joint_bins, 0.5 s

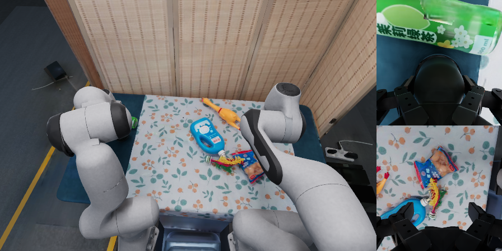R joints 0 -41 1 -152 1 112 45, 333 -243 311, 0 1 -100, -100 0 0, 85. L joints 15 22 7 -130 -5 152 -22, 498 446 44, 0 0 -100, 3 -100 0, 70. Camera -122 22 1112, 54 3 -84, 7 -100 1

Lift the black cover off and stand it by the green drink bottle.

128 128 128 128 128 128 128 255 134 117 135 136 129 109 140 91
